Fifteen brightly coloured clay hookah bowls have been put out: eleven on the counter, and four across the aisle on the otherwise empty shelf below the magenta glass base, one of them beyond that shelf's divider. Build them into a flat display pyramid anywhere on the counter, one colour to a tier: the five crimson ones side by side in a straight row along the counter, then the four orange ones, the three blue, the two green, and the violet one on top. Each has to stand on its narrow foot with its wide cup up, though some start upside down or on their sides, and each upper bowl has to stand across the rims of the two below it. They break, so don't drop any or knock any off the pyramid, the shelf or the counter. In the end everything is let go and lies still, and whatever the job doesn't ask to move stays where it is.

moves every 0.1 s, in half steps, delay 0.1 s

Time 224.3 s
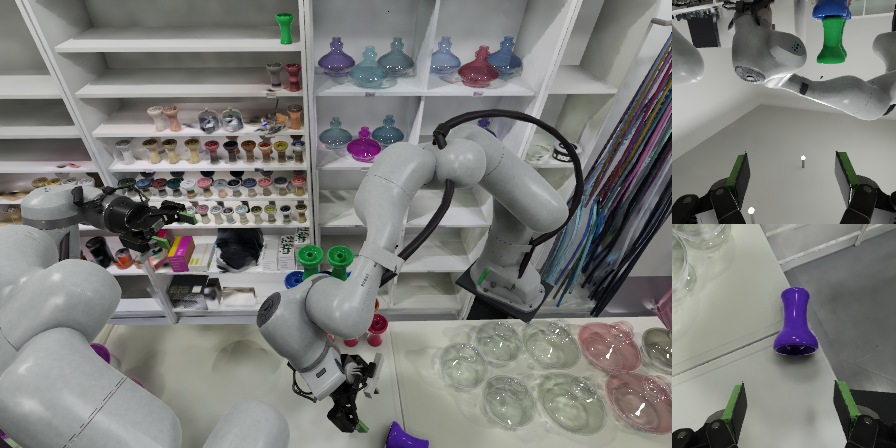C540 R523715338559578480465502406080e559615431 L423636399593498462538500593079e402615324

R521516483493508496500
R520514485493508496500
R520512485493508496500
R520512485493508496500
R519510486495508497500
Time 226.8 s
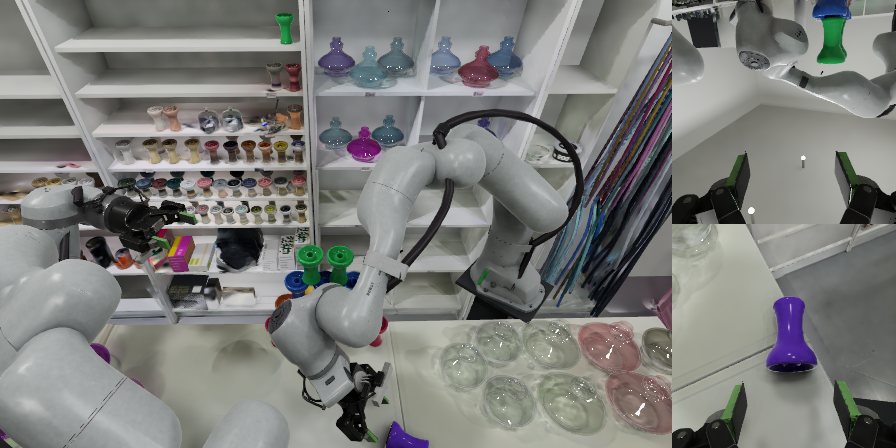C540 R527720335559577476462500408080e560615432 L423636399593498462538500593079e402615324

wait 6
R503510495
R510516492
R521530487
R531542483
R538550480
R542552478
R537542481
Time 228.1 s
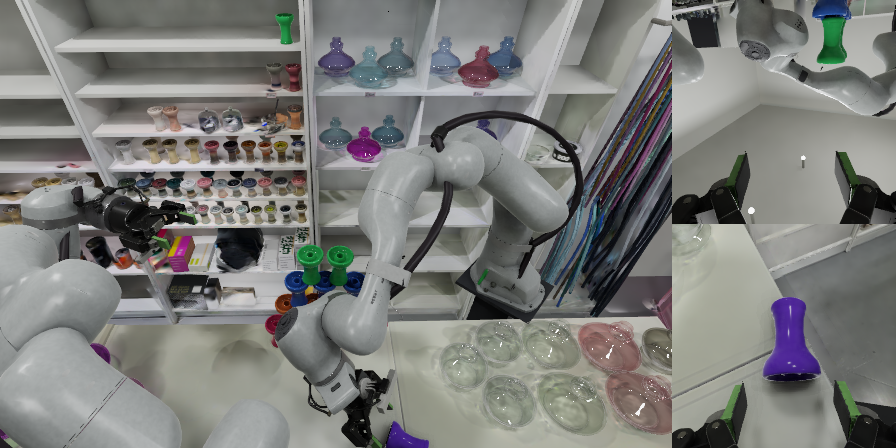C540 R531725333559576475461500408080e559616431 L423636399593498462538500593079e402615324

R529534486
R517518490
R507508493
R503504495
R502502497
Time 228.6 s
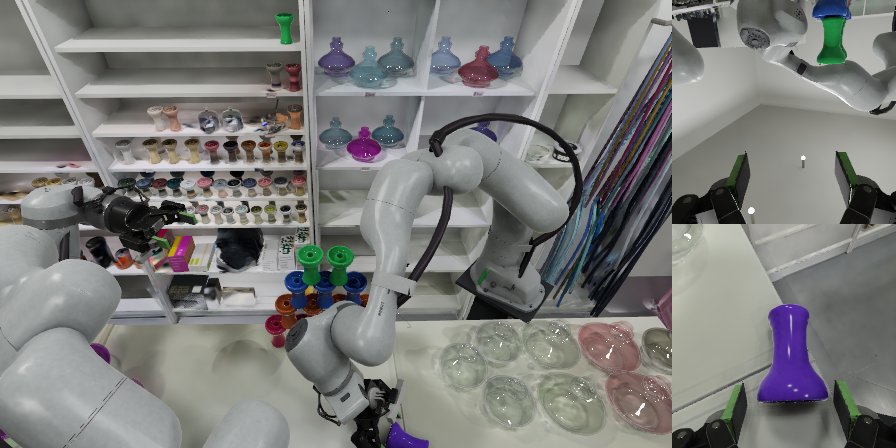C540 R535730331560576475461500408080e559618430 L423636399593498462538500593079e402615324

R502502497
R502502497
R502502497502498501460
R501502498502498501460
R498500499502500501460
R496500502502500501460
R493500503502500501460
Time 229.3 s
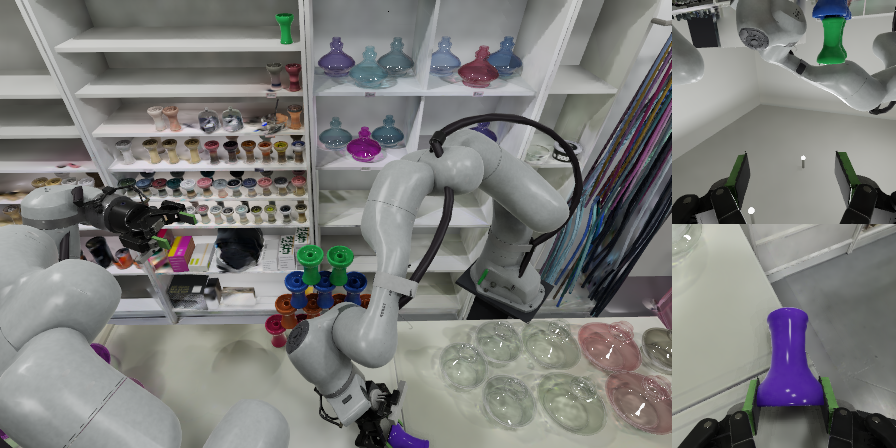C540 R536730331560576475462500408055e559618430 L423636399593498462538500593079e402615324

R493500503502500501460
R493488503502500501460
R496474502
R494446505504500505490
R494418508506498509490
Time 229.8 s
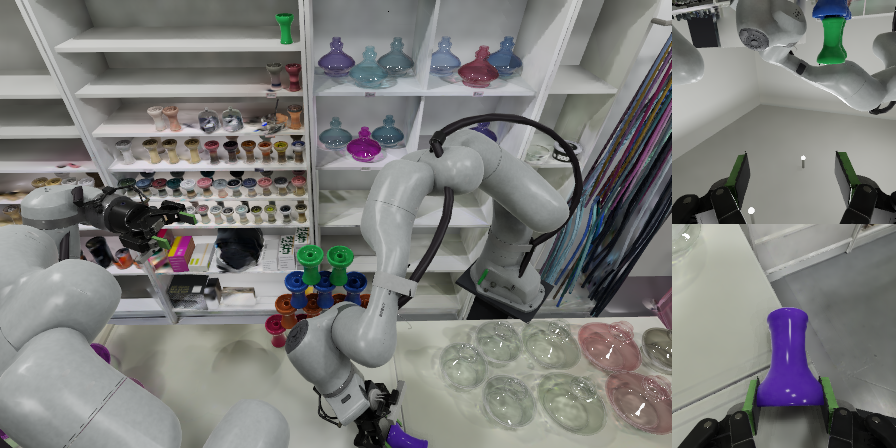C540 R535730331559576475461500408055e559617430 L423636399593498462538500593079e402615324

R491382520509500516490
R491358535513500521490
R493352553516500523490
R493358570518500524490
R494374580518502524490
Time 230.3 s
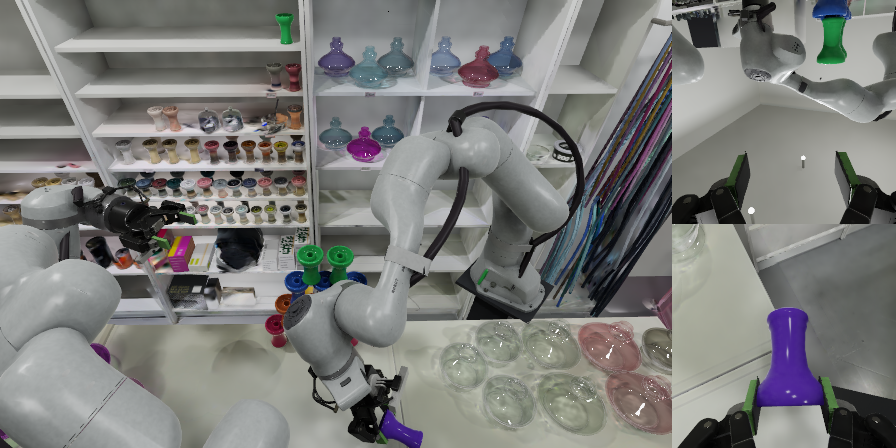C540 R529709331549584477461497408055e566604432 L423636399593498462538500593079e402615324

R490390585519504522490
R489400584519504522490
R488406581519504522490
R487408580520504523490
R486406578520504523490
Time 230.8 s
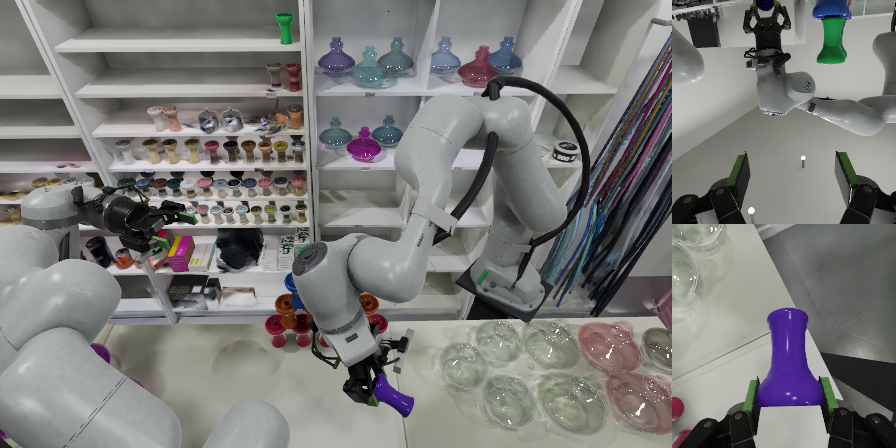C540 R523692341537591481460497408055e577590436 L423636399593498462538500593079e402615324

R486404578521502526490
R483402578521502526490
R483400578520502528490
R482400580521504529490
R481400581523504530490
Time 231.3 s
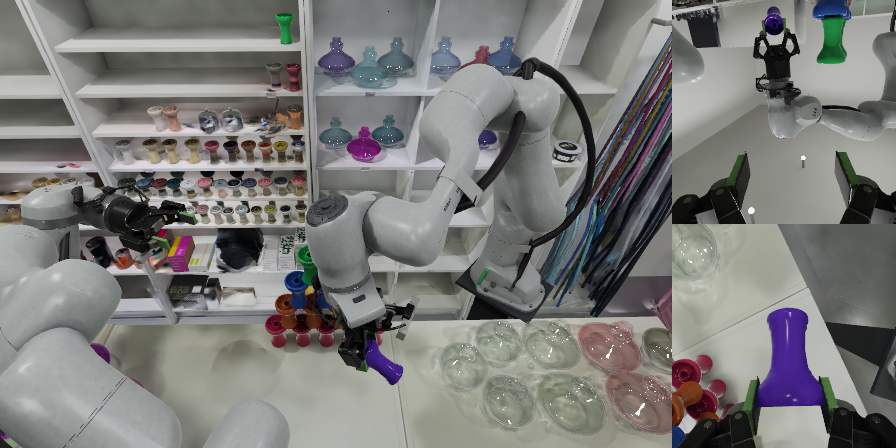C540 R517674350521597487460496408055e589581438 L423636399593498462538500593079e402615324

R481398581523504530490
R479394580524502533490
R478392579524502536490
R477394581525500538490
R477398581525498538490
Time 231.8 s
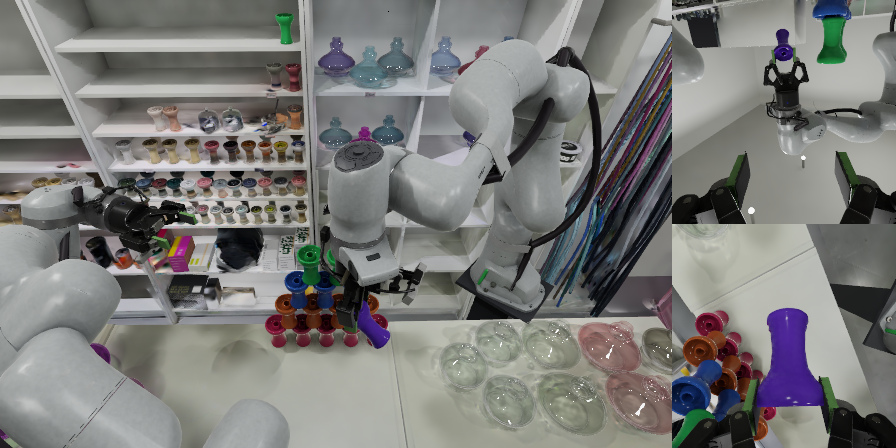C540 R511653360499600497461497408055e603574440 L423636399593498462538500593079e402615324

R477410584523498537490
R478420586523496537490
R474430591523494537490
R469436592522490539490
R465442597521488541490
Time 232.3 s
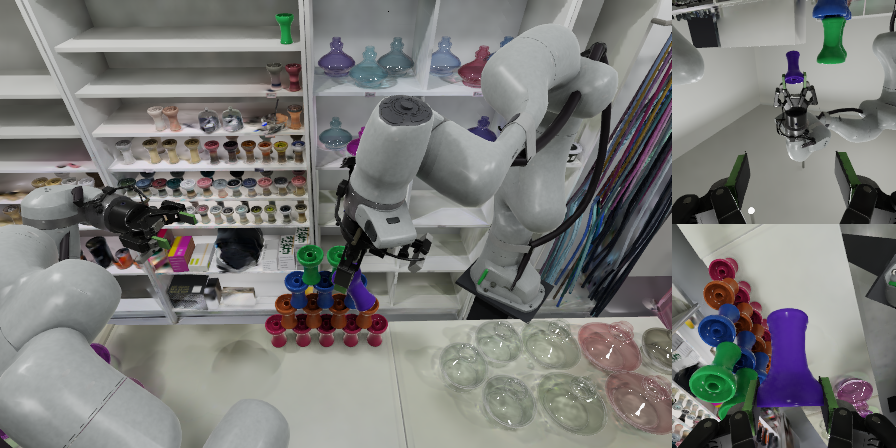C540 R505637370476597506465498406055e615571441 L423636399593498462538500593079e402615324

R466446600521486543490
R467450606520486545490
R473458605520486542490
R484470588518490534490
R489476580517490531490
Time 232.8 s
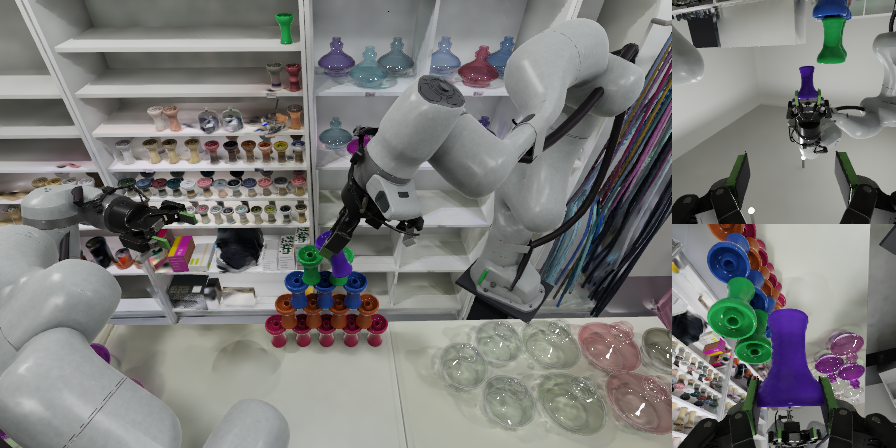C540 R497628383453588510473497404055e628569442 L423636399593498462538500593079e402615324

R490480568516492530490
R489482563514492529490
R493488556513494521490
R496490553513494521490
R496490548513494521490
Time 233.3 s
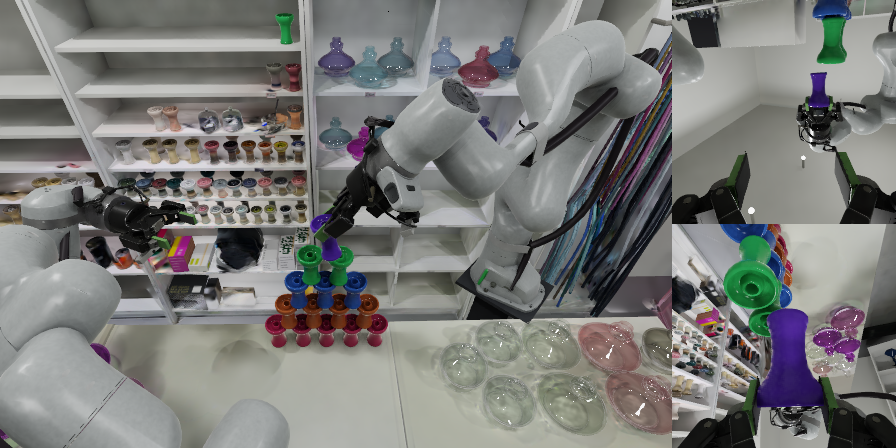C540 R495626389442581511478497402055e636569443 L423636399593498462538500593079e402615324

R496490545511496522490e549508488
R498494542511496522490e550508483
R499496540512498525490
R504504534513498521490
R507510529510502517490
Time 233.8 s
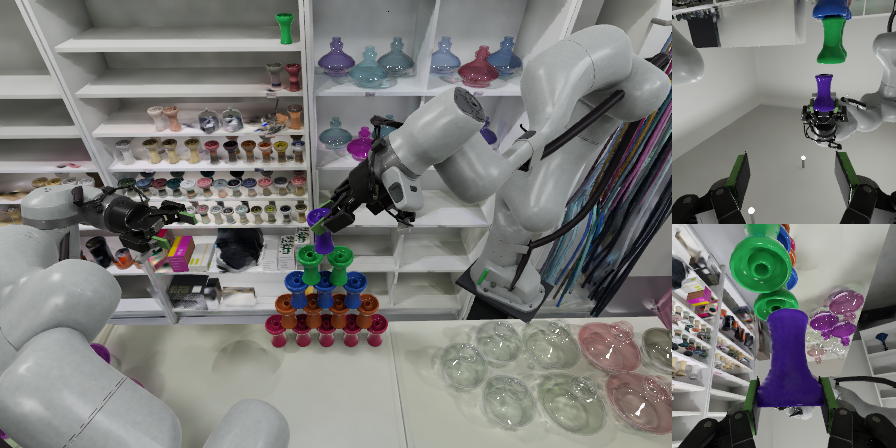C540 R493625393433573510483497402055e640570442 L423636399593498462538500593079e402615324

R508510524508504513490
R507504522506504509490
R505500521507504507490
R503496521505504506490
R503494521505504506490
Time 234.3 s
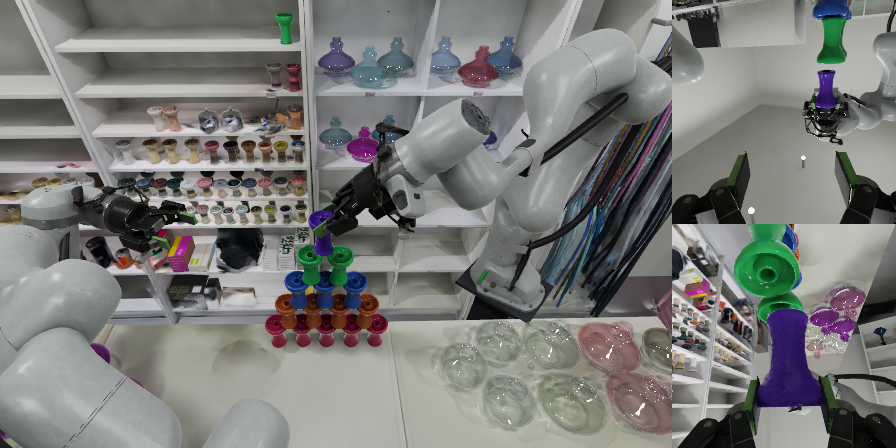C540 R493627393430571510484498401055e643570441 L423636399593498462538500593079e402615324

R503494521505504506490
R505496518505504506490
R504498512504504505490
R504498505
hold
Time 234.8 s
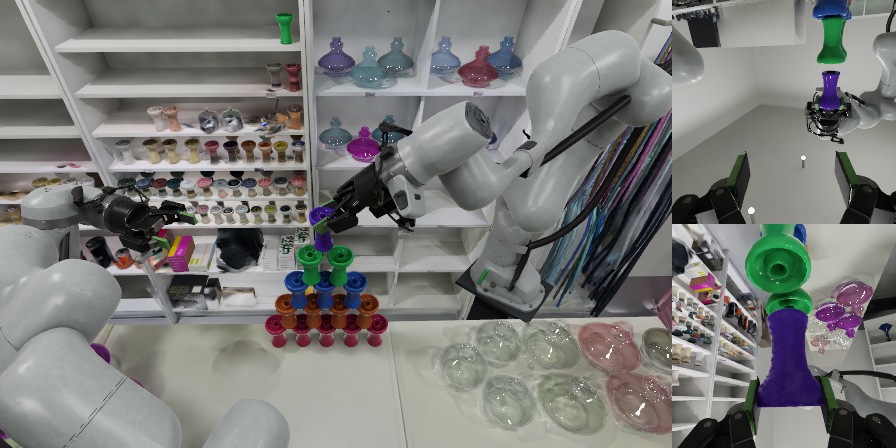C540 R494626396428568514482500402055e644571440 L423636399593498462538500593079e402615324

hold
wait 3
R498508499
R498516499499498497490
R498524499
R498528499
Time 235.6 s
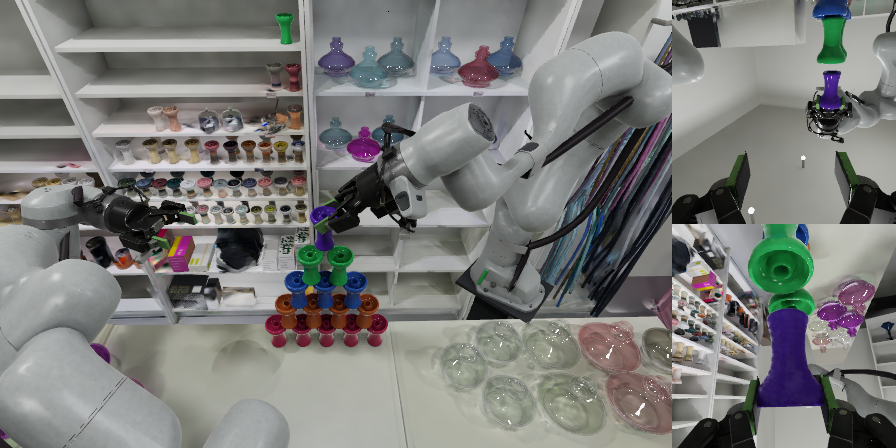C540 R494627396428568514481500402055e645571440 L423636399593498462538500593079e402615324

R497524498
R498522496
R496520495
R495520494
R495520494
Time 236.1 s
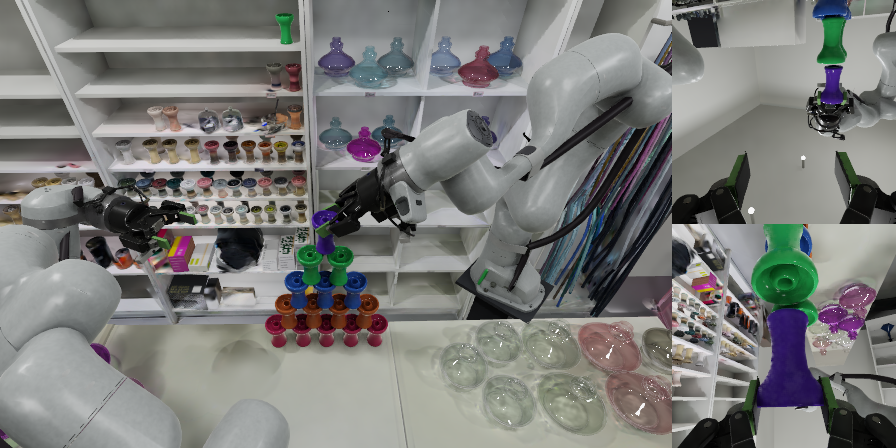C540 R494630397428568514482501402055e645571440 L423636399593498462538500593079e402615324

R495520494
R496520492
R496516492
R494514491
R493510493
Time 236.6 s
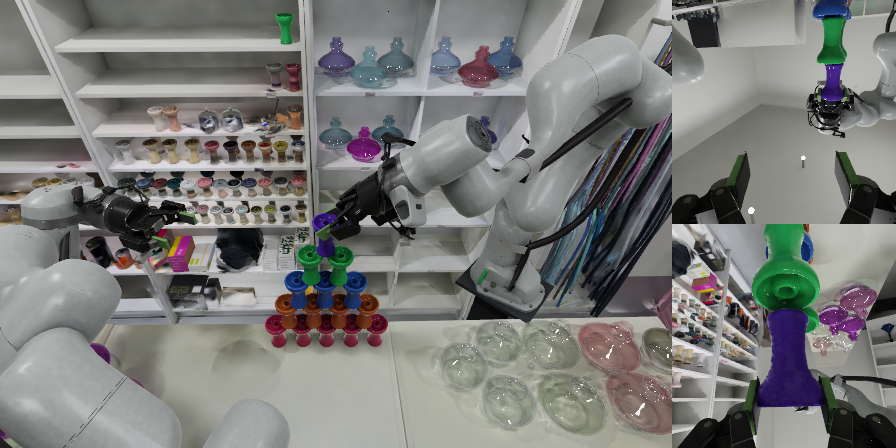C540 R495632397428568514482501402055e645571439 L423636399593498462538500593079e402615324

R493508493
R493508493
R493508493
R493508493
R493508493
R495506494
R493502496
R497500498
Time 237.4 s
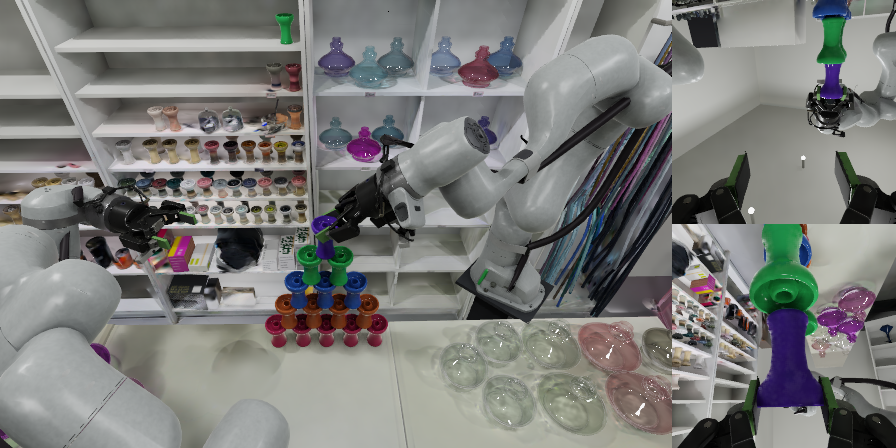C540 R494633396428569513482501402055e644571439 L423636399593498462538500593079e402615324

hold
hold
hold
hold
hold
